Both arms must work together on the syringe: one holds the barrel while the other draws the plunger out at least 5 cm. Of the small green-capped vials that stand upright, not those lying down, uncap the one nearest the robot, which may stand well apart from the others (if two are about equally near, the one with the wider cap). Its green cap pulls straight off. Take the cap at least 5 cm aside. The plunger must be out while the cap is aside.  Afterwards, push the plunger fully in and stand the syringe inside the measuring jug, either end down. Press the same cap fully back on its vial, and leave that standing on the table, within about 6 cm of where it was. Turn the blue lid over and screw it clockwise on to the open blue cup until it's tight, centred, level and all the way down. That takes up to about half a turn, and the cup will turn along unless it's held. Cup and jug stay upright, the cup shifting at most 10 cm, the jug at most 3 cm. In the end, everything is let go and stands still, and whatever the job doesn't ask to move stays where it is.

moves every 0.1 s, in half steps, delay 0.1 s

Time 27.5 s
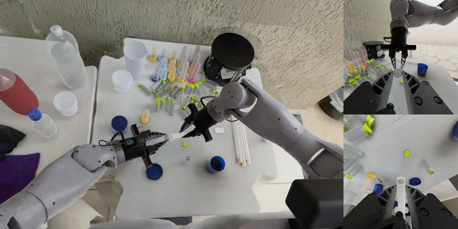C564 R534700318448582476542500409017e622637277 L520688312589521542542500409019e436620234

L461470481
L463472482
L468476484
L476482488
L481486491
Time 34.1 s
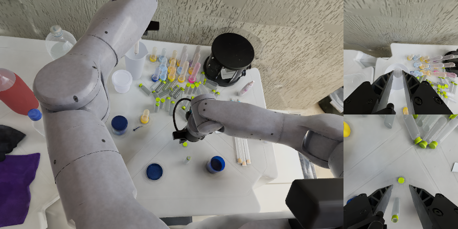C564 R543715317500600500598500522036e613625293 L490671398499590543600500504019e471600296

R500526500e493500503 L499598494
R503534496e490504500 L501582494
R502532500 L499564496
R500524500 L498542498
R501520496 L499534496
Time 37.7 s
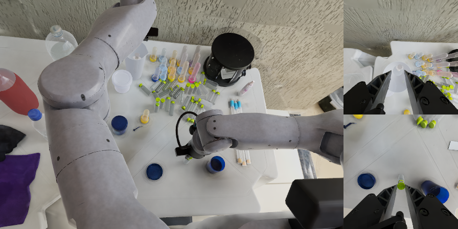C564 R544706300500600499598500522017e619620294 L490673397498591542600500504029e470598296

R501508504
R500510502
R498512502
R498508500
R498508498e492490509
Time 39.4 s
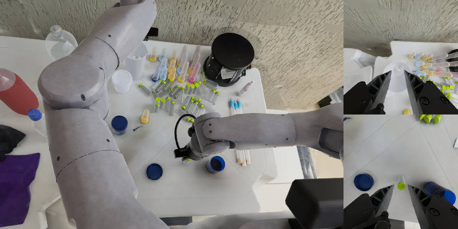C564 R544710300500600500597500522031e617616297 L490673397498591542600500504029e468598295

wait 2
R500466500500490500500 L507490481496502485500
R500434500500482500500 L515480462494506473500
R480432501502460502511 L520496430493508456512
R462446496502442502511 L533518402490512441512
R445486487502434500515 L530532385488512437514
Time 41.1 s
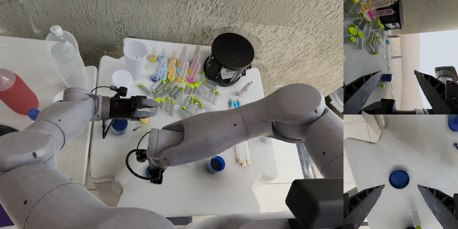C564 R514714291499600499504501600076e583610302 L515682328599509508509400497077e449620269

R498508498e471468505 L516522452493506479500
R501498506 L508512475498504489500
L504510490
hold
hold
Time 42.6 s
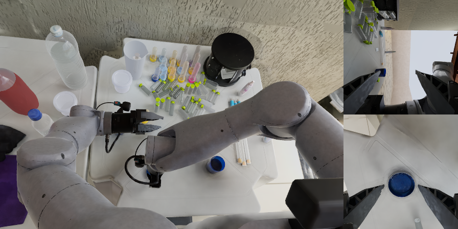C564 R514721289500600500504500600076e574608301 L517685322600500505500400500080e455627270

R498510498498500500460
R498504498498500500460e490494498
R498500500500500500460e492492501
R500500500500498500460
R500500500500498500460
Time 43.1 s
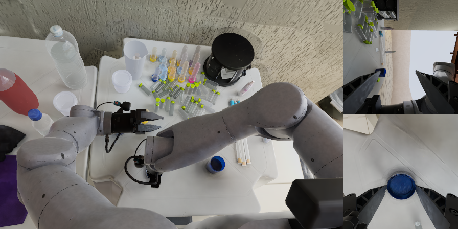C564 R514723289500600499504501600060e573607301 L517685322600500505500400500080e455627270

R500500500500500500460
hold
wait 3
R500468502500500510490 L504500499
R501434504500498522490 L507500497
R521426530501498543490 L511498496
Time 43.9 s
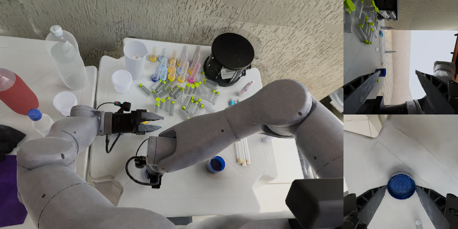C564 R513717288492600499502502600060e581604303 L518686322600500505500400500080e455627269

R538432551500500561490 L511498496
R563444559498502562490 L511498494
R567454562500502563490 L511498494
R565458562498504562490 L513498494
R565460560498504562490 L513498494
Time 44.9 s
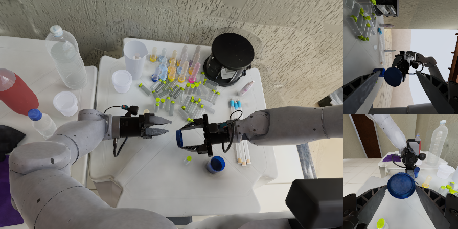C564 R533689313405531494494501600060e630604296 L524686319600500505500400500080e453626267

R528486537501502545490e491594458 L509498495
R491494515499500530490e482582464 L507498497
R470506507499504518490 L505498497
R472502495498500510490
R488500498
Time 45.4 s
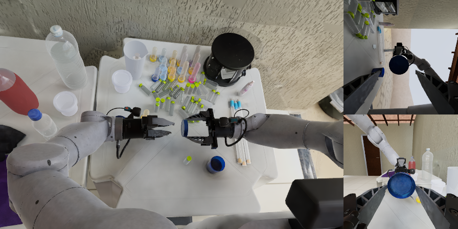C564 R533685319400500494494500600060e627621289 L526686317600500505500400500080e452626267

hold
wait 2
L514498502
L530498505
L538498502
L540498501
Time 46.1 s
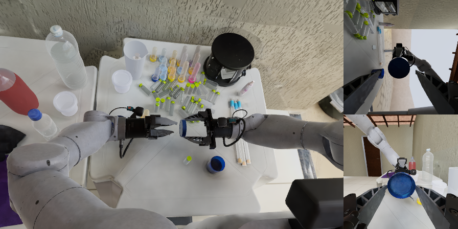C564 R533685319400500494494500600060e626622289 L531685318600501505501400500080e452627267

L530498501
L522498500
L512498500500500500460
L506498499498500498460
L502498500500500498460
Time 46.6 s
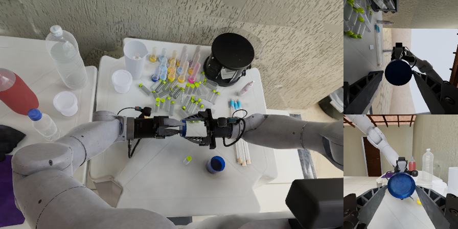C564 R533685319400500494494500600060e626622289 L535685319600500505500400500059e454627267

L500500500500500500460
L500500500500500500460
L500500500500500500460
hold
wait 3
R500500500500500500520
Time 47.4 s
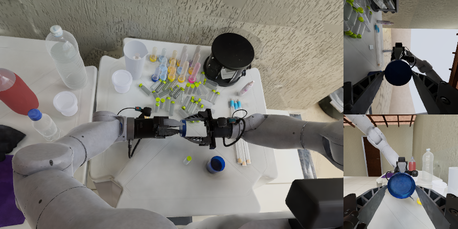C564 R533685319400500494494500600060e626622289 L535685319600500505500400500059e454628267

R500500500500500500520
R500500500500500500516
hold
hold
hold
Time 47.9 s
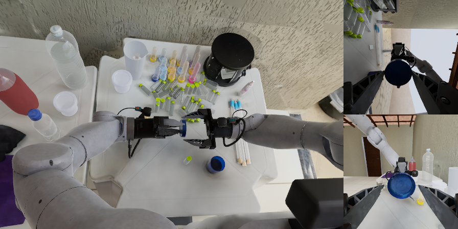C564 R533685319400500494494500600078e628621288 L535685319600500505500400500059e454628267

hold
R522498500
R542494501
R563500486501506494500
R570504467500512488500e583476453
R575508450498514486500e592474436 L515506492497500516490
R575508452496518485500 L529510483497498532490
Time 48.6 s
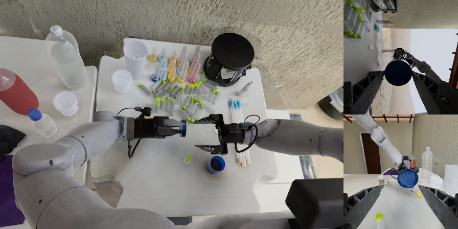C564 R545686314400506498498499600078e637618284 L536686318600503505503400501059e453627267

R572516445496516485500 L539502474497498542490
R546510469497508491500 L528498480497500530490
R546514469497508491500e536490453 L535496475496500534490
R557524465500510488500e538492446 L543512475496498550490
R545522473497508491500 L539494476499502532490
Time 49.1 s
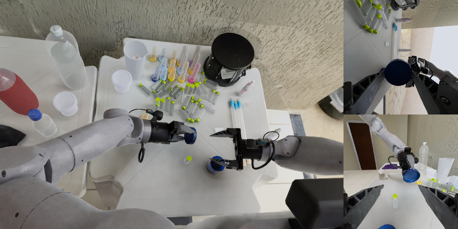C564 R559689304402516508508500600078e651613272 L544691313591540507540408506059e444620263

R545524475497508493500 L541494474498502536490
R555534475499508492495 L543516473495496556490
R570552467498508489495 L566504460494500560490
R569558475499506492500 L568504457494502560490
R566562479499504494500e496530475 L570504459494502558490e595536575
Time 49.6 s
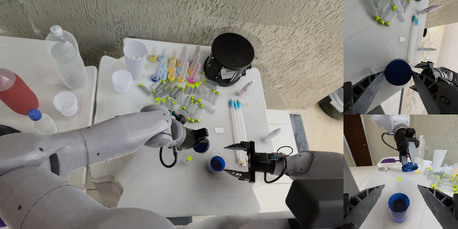C564 R575699297404523515515500599074e655613264 L555696306557582506581443513059e452619271

R554562483497504493500e490538476 L570506459494502558490e624540580
R543564485497506495500 L572506459492500558490
R514550488 L562508468494502550490
R489538496498502498500 L553512474497502544490
R480524501 L533522485499500532490
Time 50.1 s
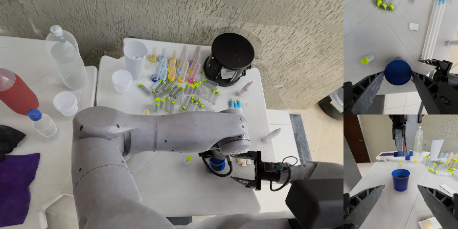C564 R583713295405527517518500598074e652621260 L568699298509600501598491517059e481624288

R484516501 L522528490499502520490e574474529
R491508503e496512485 L505520497498500512490e535472522
R496502501e501508484 L498504510
L497500504
R501502496
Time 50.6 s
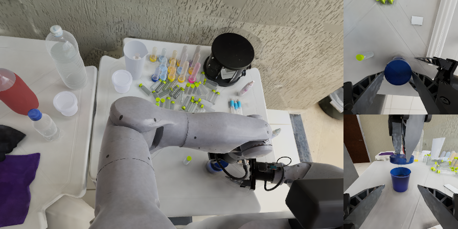C564 R580715295405527517518500598074e650624259 L571702296500600500599500516059e494622292

hold
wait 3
R489504502 L500506498
R477508502 L503512494
R463510504 L507518493
R456510507 L507520493e514482511
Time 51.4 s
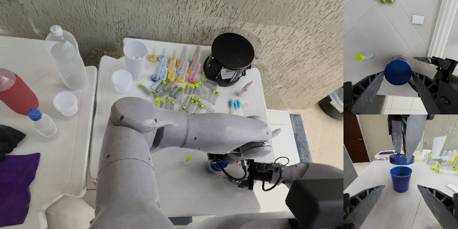C564 R577716295406528517518500598074e649626259 L571704296500600500599500516059e494621292

R458508507e488522490 L503518494e511476516
R464508506e488520486 L497512506
R475506502 L500510502
R482506499 L502506500
R489502502500500500460 L502504498e505488507
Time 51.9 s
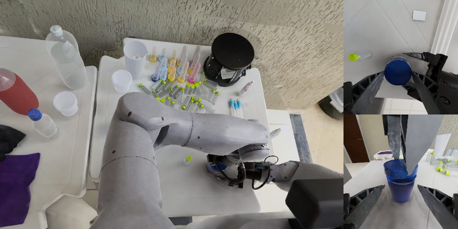C564 R570718297405528517518500598074e647629259 L571707295500600500599500516059e496619294

R494500501500500500460 Le505488507
R498498502502500500460 L499500504
R498500502502500500460
R498500500500500500460
R498498500500500502460
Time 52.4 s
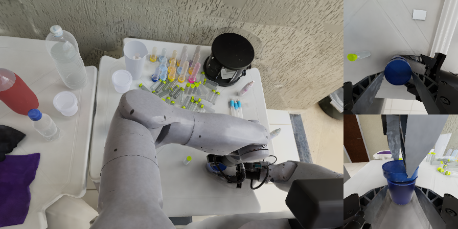C564 R569718297406528517518500598054e646630259 L571708295500600500599500516059e497618295

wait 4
L500500502
L498502502
L498504502
L498508502
L498510500
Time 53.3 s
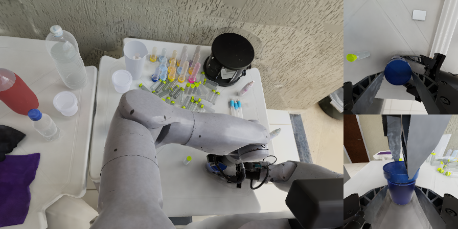C564 R569718297405527517518500598054e646630259 L571708296500600500599500516059e497618295

L498510498e505492505
L500506498e505490505
hold
hold
hold
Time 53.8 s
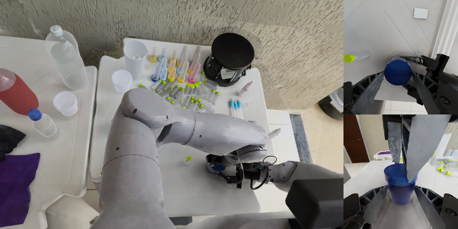C564 R569718297405527517518500598054e646630259 L571710295500600500599500516059e497617295

L500502500
L500506500
L500510500500512500490
L500510500500522500490
L498506500500536500490
L498502500500548498490
L498500500500550500490
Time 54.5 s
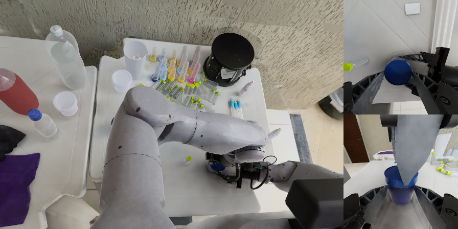C564 R569718297405527517518500598054e646630259 L571711295500600499600500495059e498616296

L498498500500550500490
L500498502500550500490
L500498502502550500490
L500500500502550500490
L500500500500552500490
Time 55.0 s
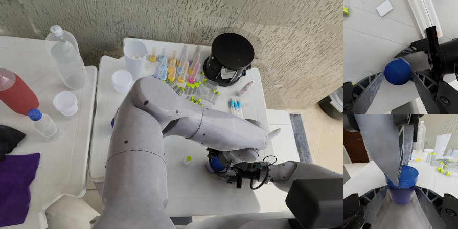C564 R569718297405527518518500598054e646630259 L570711296499600500584500446059e501610298

L500498500500552500490
L500502500500550498490e504496501
L502506500500550498490e506496501
L502508498498548500490
L502506498500550500490
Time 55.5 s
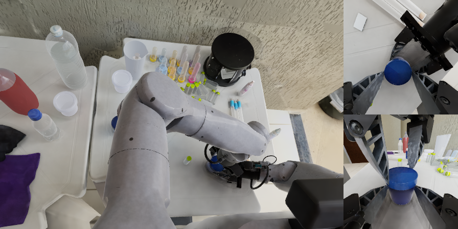C564 R569718297405527518518500598054e646630259 L570712296500600500553500415058e503607299

L502502500500550500490
L502498498500550500490e533456510
L502498498500550500490e541442509
L500498500500552500490
L502498500500552500490
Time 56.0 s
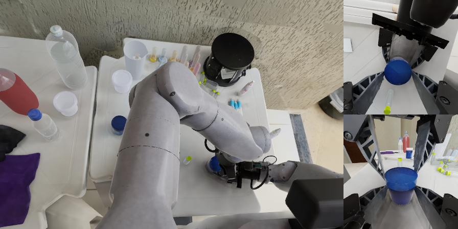C564 R569718297405527517518500598054e646630259 L570712297500600500508500400058e509599301

L502502500500550500490e545456497
L504502501500550500490e545458495
L502500500502552500490
L504498501502552500490
L502496500500552500490
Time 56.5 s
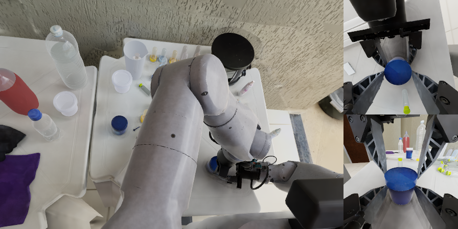C564 R569718296405527517518500598054e646630259 L570712297499600500457500410058e519589300

L502496498500552500490e509490497
L504498499500552500490e500500500
R502504498 L505504495498548498490
R502504498 L505506495498550498490
L503504494498552500490
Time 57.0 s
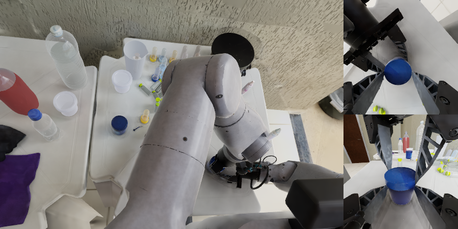C564 R569718297405527517518500598054e646630259 L571712298500600501420501439058e522586299

L503502496500552502490e498508500
L503500496500552500490e489512504
L500500500500500500490
L500500500500500500490
L502500498498512498490
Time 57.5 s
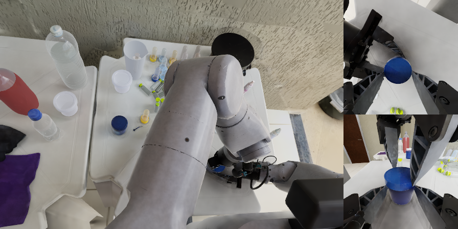C564 R569718297405527517518500598054e646630259 L570712299499600502408500461058e523586299

hold
hold
hold
R500500500500500498515 L500500498500500500514
R500500500500500498515 L500500498500500500514
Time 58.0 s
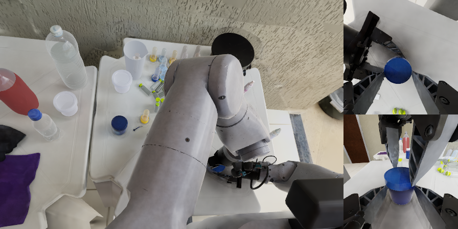C564 R569718297405527517518500598055e646630259 L570712299500600501406500465058e523586299

R502500500500500500512 L502500500500500500511
R504502501
hold
hold
hold
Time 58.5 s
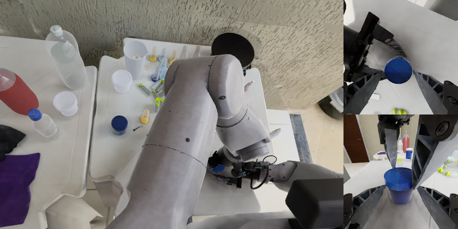C564 R569718297405527518518500598067e647629258 L571712299500600501406500465070e523584299

R515496496 L500486500
R530492493 L500470500
R550488490 L500450502
R561486488 L498438502e459474513
R559488488 L499442504e455482513
R553490489e519486473 L502450498
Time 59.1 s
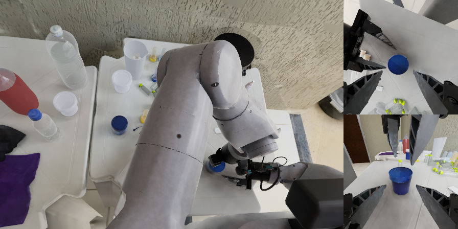C564 R580715295405527517518500598067e650626256 L570700299499600501406500465070e519579300

R538492490e515494472 L500462500
R532496493 L500472502
R515500494 L498486502e485502504
R508500499 L498496502e487508504
hold
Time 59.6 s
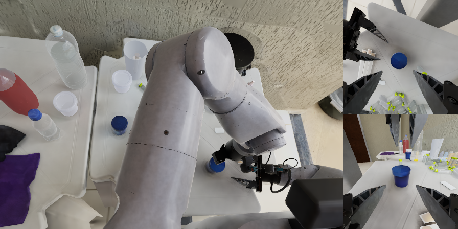C564 R585713294405527517518500598067e652624253 L571694299499600502406500465070e515576301

hold
hold
hold
hold
hold
